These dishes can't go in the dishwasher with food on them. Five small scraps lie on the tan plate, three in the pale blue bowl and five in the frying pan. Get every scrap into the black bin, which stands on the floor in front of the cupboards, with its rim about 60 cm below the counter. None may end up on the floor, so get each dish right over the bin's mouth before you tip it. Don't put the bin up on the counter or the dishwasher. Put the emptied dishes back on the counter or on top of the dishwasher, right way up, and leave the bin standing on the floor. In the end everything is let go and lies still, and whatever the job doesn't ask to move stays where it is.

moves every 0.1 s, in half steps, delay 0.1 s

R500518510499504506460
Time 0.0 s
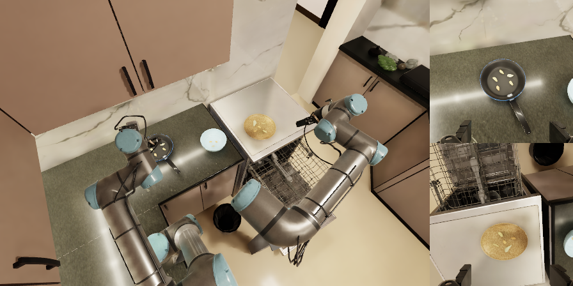C558 R611715410482589541406497466088 L426710373486588545595499531088

R498536520497508512460
R496568536495516523460
R493594550495522534490
R491628568492530545460
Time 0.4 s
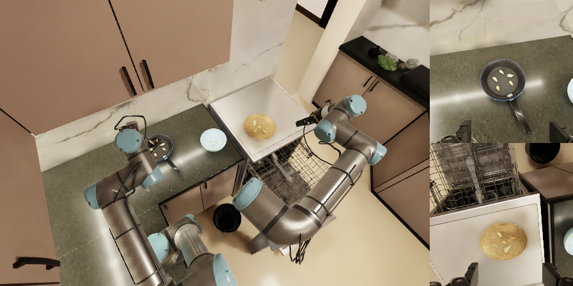C558 R611717412481589541405494468074 L426710373486588545595499531088

R490654582491538553463
R488676592489542561475
R487690597488546565474
R484700601487548569486
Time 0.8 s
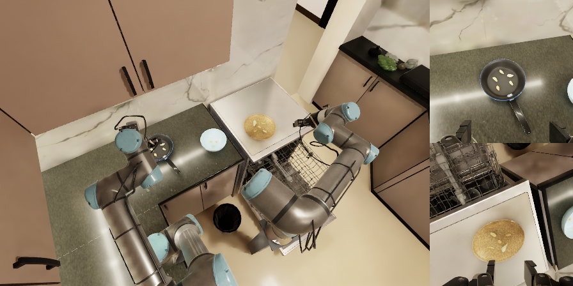C558 R610736422467585542405472484030 L426710373486588545595499531088

R484704601487550571500
R482706601486552573500
R483708599486552573500
R482702594487550571500
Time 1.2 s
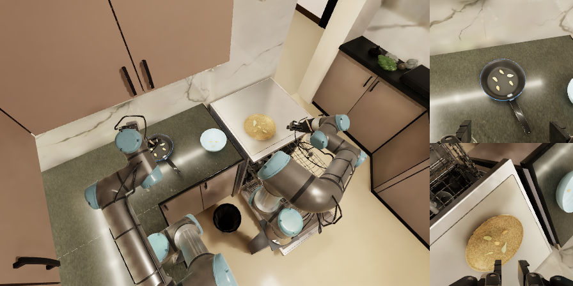C558 R609760434453575546417445505022 L426710373486588545595499531088

R483694588487548569500
R483676578488544563500
R483660570489540559500
R485636558491534551500
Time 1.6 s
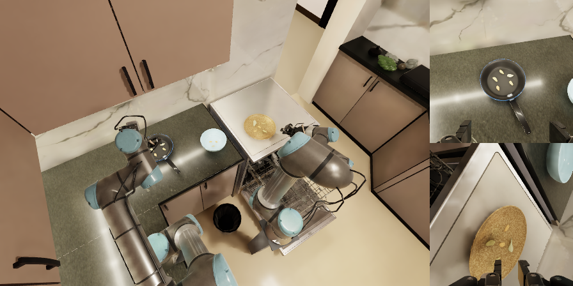C558 R608784446444563553438425524022 L426710373486588545595499531088

R487616548493528543500
R490592537493522533500
R492572527495516525500
R494548517496510518500
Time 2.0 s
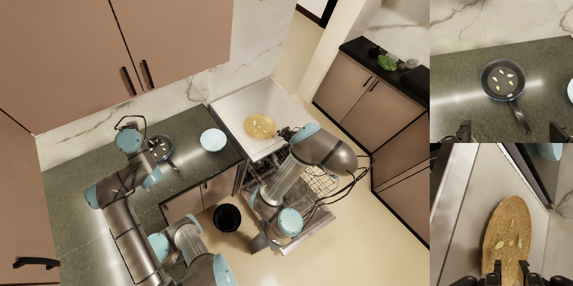C558 R606798452440554559457416533022 L426710373486588545595499531088

R494528511497506512500
R497516505499504506500
R497506503
R500502502
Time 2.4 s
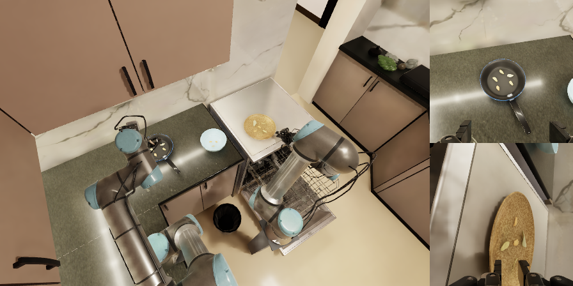C558 R606803453439551560463414536022 L426710373486588545595499531088

R498502502
hold
hold
hold
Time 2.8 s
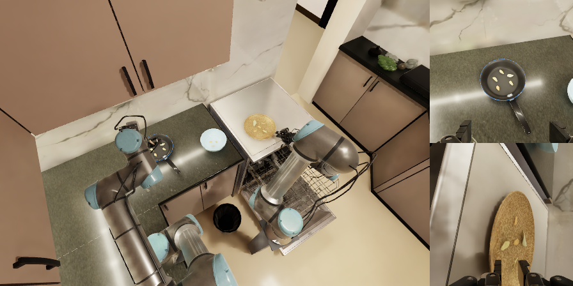C558 R606803454439551561464414536022 L426710373486588545595499531088

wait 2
R495514505
R490530510
R487542514
R486550515
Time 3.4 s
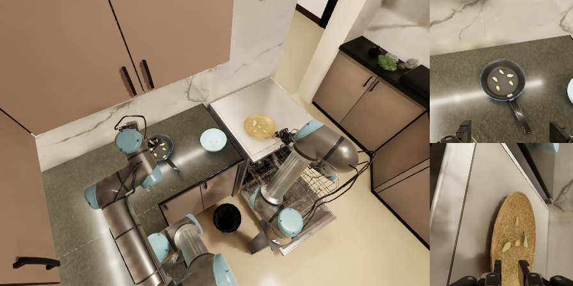C558 R605804454439551560464414536022 L426710373486588545595499531088

R489546512
R494540511
R496528507
R499516504
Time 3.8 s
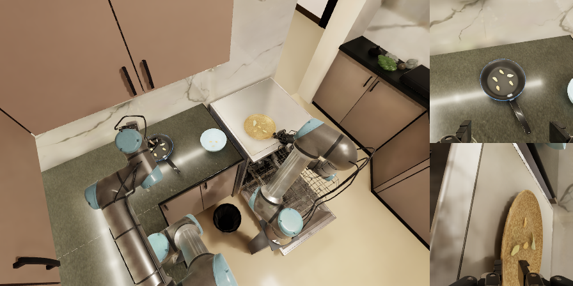C558 R603810455439551560464414536022 L426710373486588545595499531088

R500508502
R502504502
hold
R502504500
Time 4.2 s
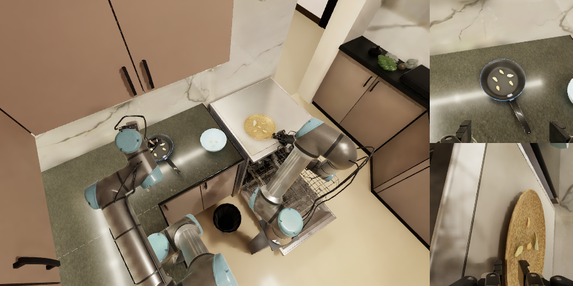C558 R603812456439551560464414536022 L426710373486588545595499531088

R502504500502500500500
R502506500
R502506500
R502506500
R502508500
R502508500
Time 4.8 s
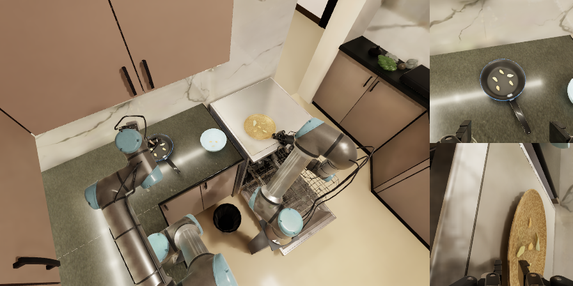C558 R603813456439550561464414535022 L426710373486588545595499531088

R502508500
R502506500
R502506500
R502506500
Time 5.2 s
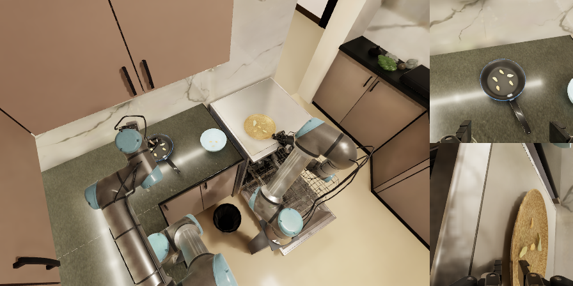C558 R603814456439550561464414535022 L426710373486588545595499531088

R502508500
R502506500
R500500500
hold
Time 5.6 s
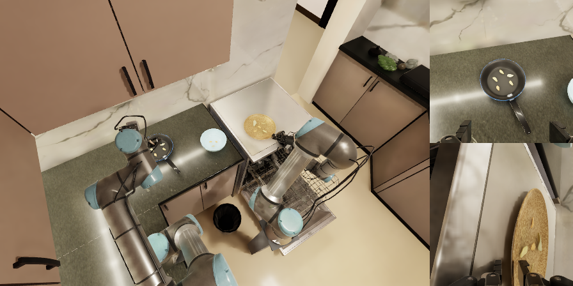C558 R603814456439550561464413535022 L426710373486588545595499531088

R500498500
R500496500
R500494500
R500492500
R500492500
R497494505
R494498509
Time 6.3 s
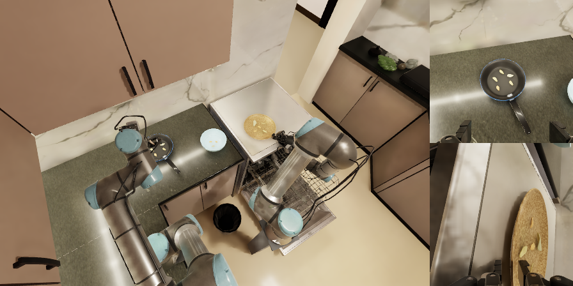C558 R603814456439550561464414535022 L426710373486588545595499531088

R486498517
R480500524
R476500527
R473500531
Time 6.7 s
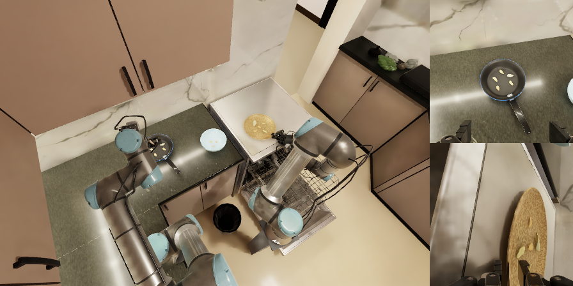C558 R602813457439550561464414535022 L426710373486588545595499531088

R478500524
R484500517
R492500510
R495500505
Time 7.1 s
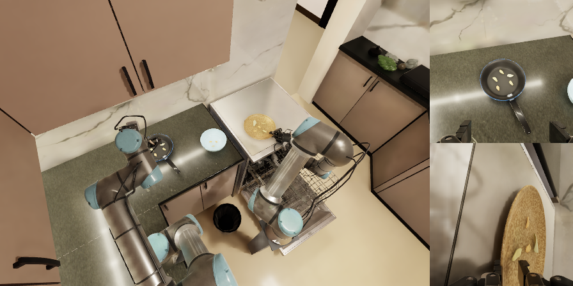C558 R599814461439550561464414535022 L426710373486588545595499531088

hold
hold
hold
hold
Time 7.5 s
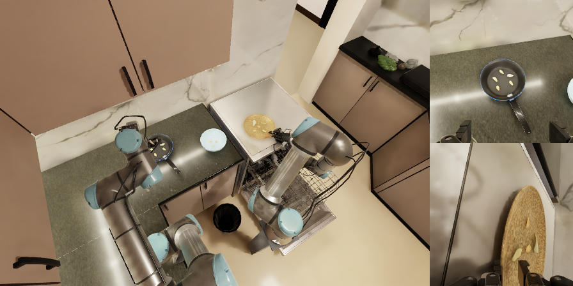C558 R598814461439550561464414535022 L426710373486588545595499531088

R502500500500500500478
R502500500500500500478
R502500500500500500478
hold
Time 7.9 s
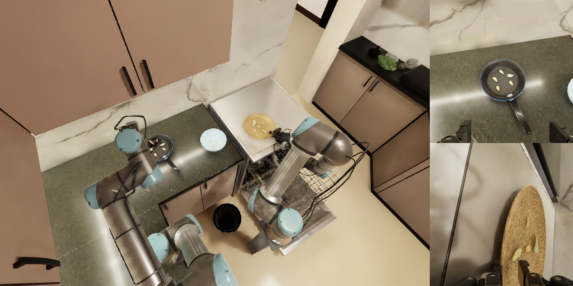C558 R598814461439550561464414535016 L426710373486588545595499531088

R500500500500500500491
R500500500500500500495
R500478500503500505495
R500458500509500508495
R498428491510498510495
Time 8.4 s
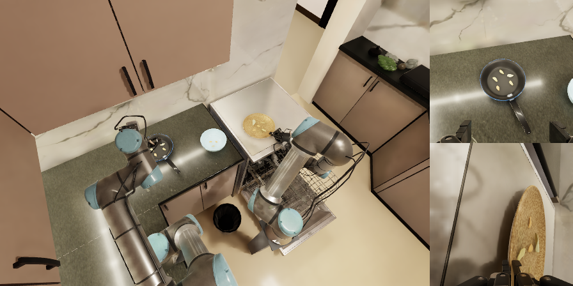C558 R598814461439550561464414535005 L426710373486588545595499531088

R497402485512494513495
R491406457508486510495
R484414431507480506495
R478436403503472503495
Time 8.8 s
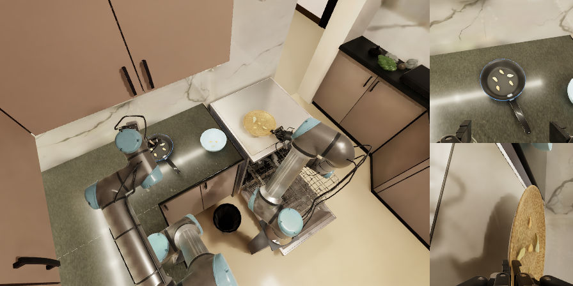C558 R598804459435545561467411531005 L426710373486588545595499531088

R472452381503466503495
R467468358502458500495
R465478339502452500495
R463486314502442500495
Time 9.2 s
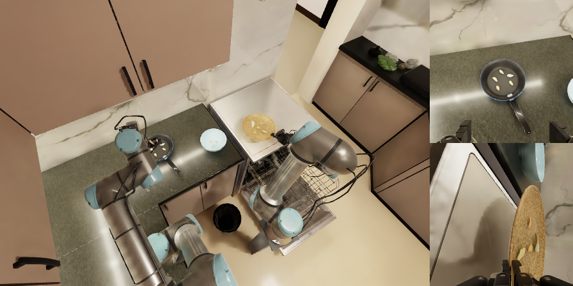C558 R595798446427544552464410525005 L426710373486588545595499531088

R458490295502436502495
R460494279502428502495
R462496271502422502495
R462504267502418502495
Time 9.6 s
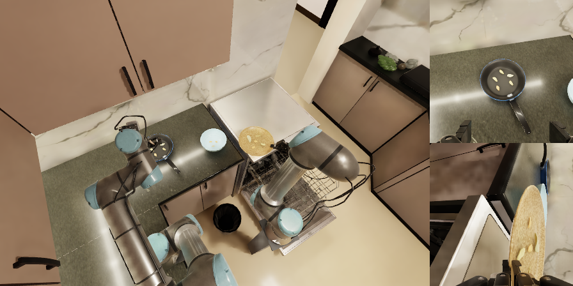C558 R591798423416544531459410516005 L426710373486588545595499531088

R462514267502414502495
R459538274502416502495
R455562282500416502495
R449594311500428502495
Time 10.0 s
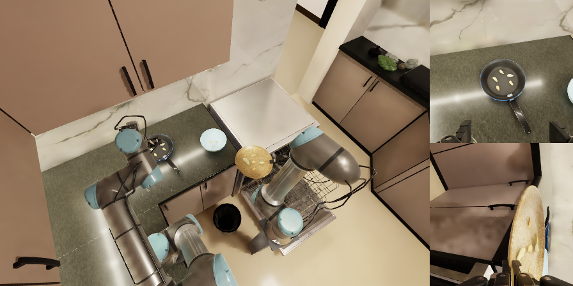C558 R587799398410544505456410502005 L426710373486588545595499531088

R443620338500436502495
R442630379500452502495
R444630410500464502495
R452612438500476500495
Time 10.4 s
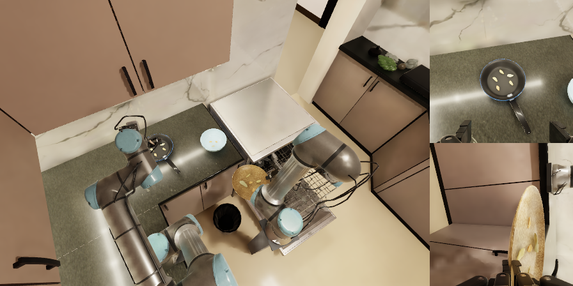C558 R580813375413543477458410489005 L426710373486588545595499531088

R458594456500482500495
R471566471500490500495
R481542484500494500495
R490522490
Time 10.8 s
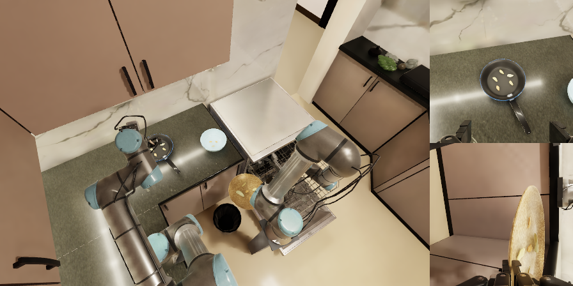C558 R575825369415543469459410485005 L426710373486588545595499531088

R493512494
R497504497
R497502497
hold
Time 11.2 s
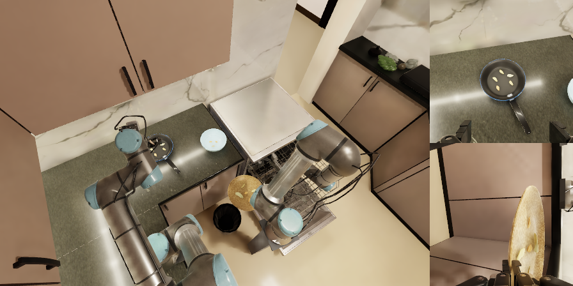C558 R574827368415543469460410485005 L426710373486588545595499531088

hold
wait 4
R496520499501498496495
R488542497501498494495
R479580493501494486495
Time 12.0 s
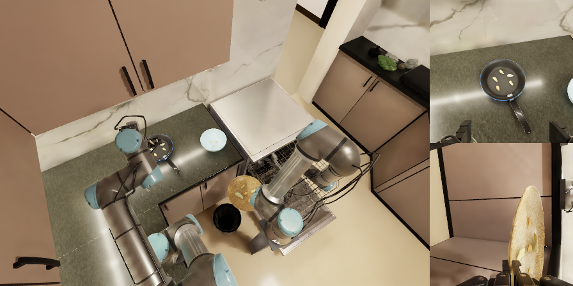C558 R574827368415543469460410485005 L426710373486588545595499531088

R470612489501492478495
R464646486504490462495
R460674485507490450495
R464680486508490442495
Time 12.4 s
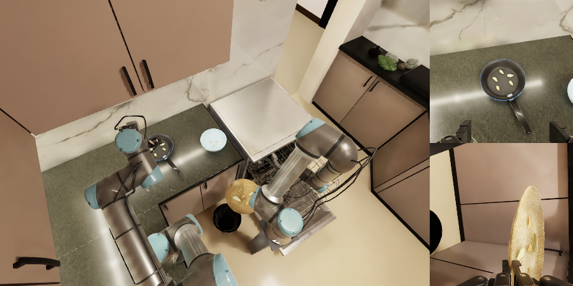C558 R571837367419549467454413483005 L426710373486588545595499531088

R470678489509490439495
R479656493510490445495
R484638497509492449495
R493622503508494455495
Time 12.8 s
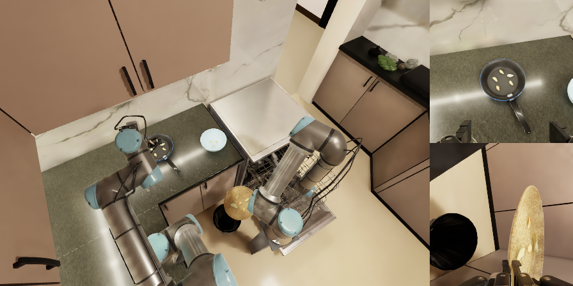C558 R567861366437570465434429477005 L426710373486588545595499531088

R499614506509494457495
R504606509509494459495
R510602512509496459495
R511596515509496459495
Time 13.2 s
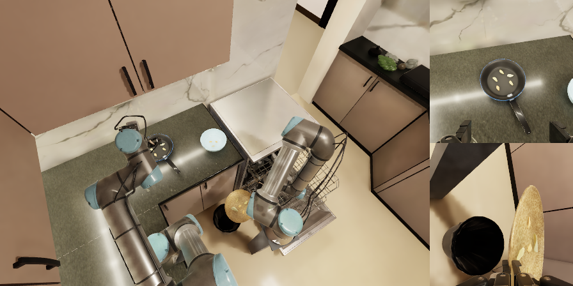C558 R566875366452581466422443473005 L426710373486588545595499531088

R511590517511496459495
R507586516511496459495
R503584515511496459495
R494580509508498461495
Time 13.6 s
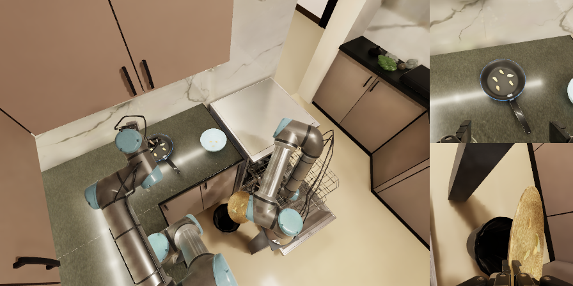C558 R568887368468589469414458470005 L426710373486588545595499531088

R487576505508500461495
R478568499508502461495
R471560494508504461495
R458552487509508459495
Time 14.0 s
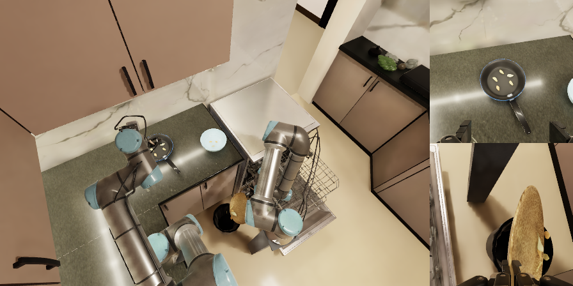C558 R566896368483594472409474468005 L426710373486588545595499531088

R447546478510512455495
R440538473510516453495
R435532470509518451495
R441524471507518457495
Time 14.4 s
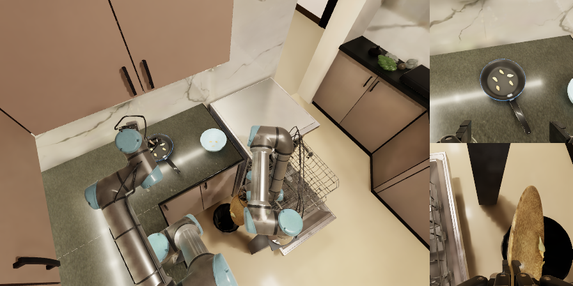C558 R561901366500597475404492471005 L426710373486588545595499531088

R447518472508516463495
R463512480506512473495
R476508487504508482495
R487504493502504490495
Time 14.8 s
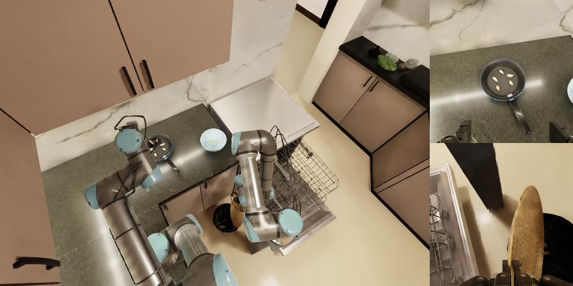C558 R554904363514596478403509478005 L426710373486588545595499531088

R495502497
hold
hold
hold
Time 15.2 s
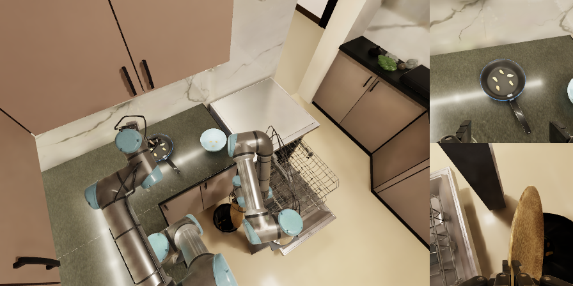C558 R553904362517596478403512479005 L426710373486588545595499531088

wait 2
R506486501496502507495
R512472501493502515495
R522448501488502526495
R530426502484504537495
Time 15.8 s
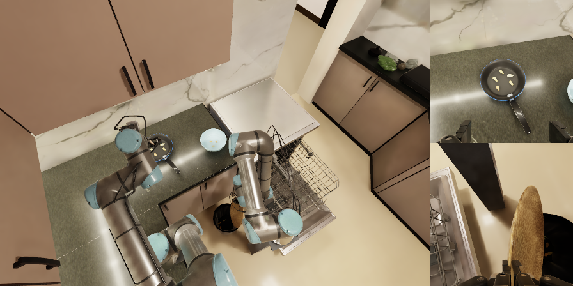C558 R554903362514596477403510479005 L426710373486588545595499531088

R542400503479504551495
R550380505477506560495
R562354507478506571495
R567334510481506580495
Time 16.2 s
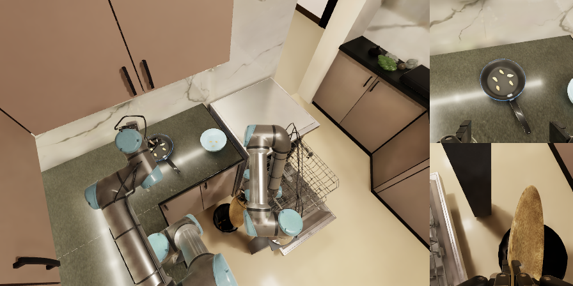C558 R558894363499595469402493481005 L426710373486588545595499531088

R572314516487506587495
R574298518493504591495
R571286520501506590495
R571278522506506587495
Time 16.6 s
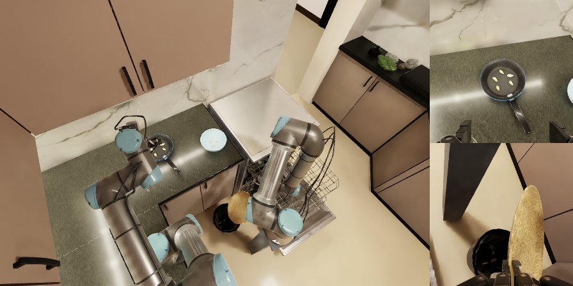C558 R567871364464585461412456485005 L426710373486588545595499531088

R566274525512508585495
R567272529518510580495
R564272534520514576495
R564272543524518571495
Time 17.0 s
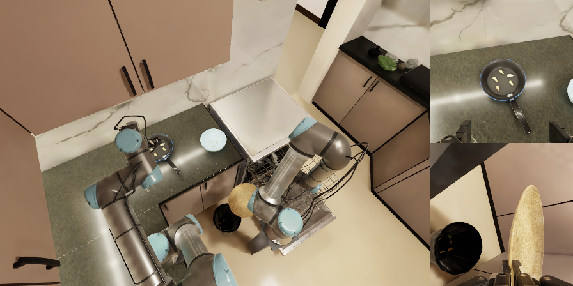C558 R575845367435568465432428485005 L426710373486588545595499531088

R562280565523528564495
R559286586525538556495
R553316626519552543495
R548344658514564532495
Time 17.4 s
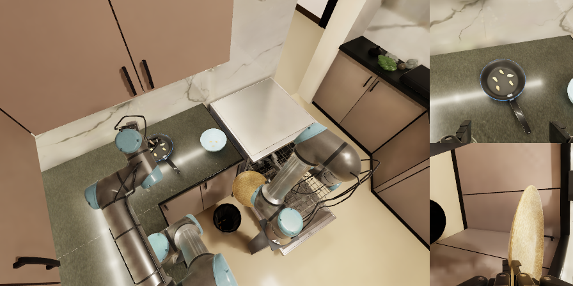C558 R582819374416550478453413484005 L426710373486588545595499531088

R543382689506574518495
R538412711498580508495
R535436725495584503495
R534450730494584501495
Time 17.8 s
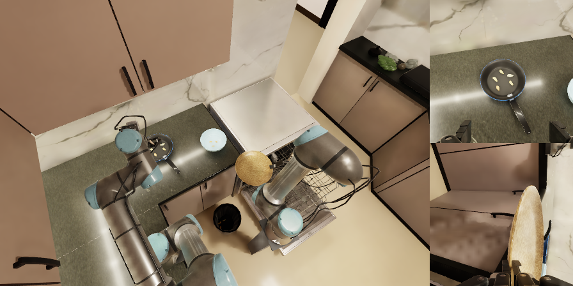C558 R588803395409542505458410494005 L426710373486588545595499531088

R533460734494582501495
R533466734493580503495
R532470722495572505495
R531474707496566507495
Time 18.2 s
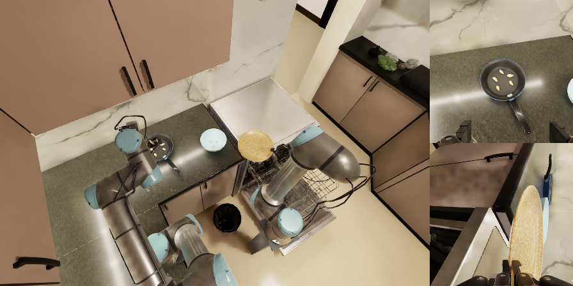C558 R592799424417544535458410512005 L426710373486588545595499531088

R526482684498558510495
R524488665498550510495
R521504640498542508495
R519518621497536505495
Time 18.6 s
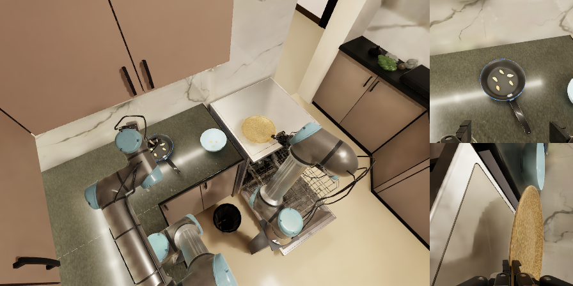C558 R596797447427543554464410524005 L426710373486588545595499531088

R513546591496528501495
R510570568493522496495
R505582542491514492495
R503586523490508490495
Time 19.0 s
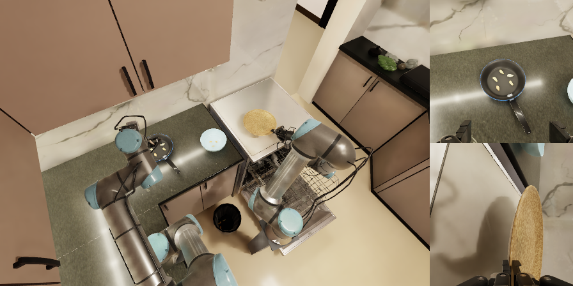C558 R598802459435543562469410530005 L426710373486588545595499531088

R502574511490504490495
R501560504490502490495
R500540502493500492495
R500524500495500495495
